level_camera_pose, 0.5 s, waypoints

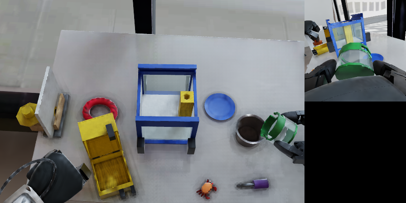R 261 691 316, -93 9 35, 36 17 92, 57, tips -19 51 130, -21 118 124, -50 42 51. L -184 724 221, -25 87 42, 88 2 48, 25, tips -6 59 121, -2 94 123, 41 35 57. Camera 773, -1 87 49, 100 1 0
R565673329407509535536517592057t500500500i500500500m500500500 L454681305475587542588502548025t500500500i500500500m500500500

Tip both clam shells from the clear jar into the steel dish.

R566673329407509536537516591040 L453684306475587543587501549000
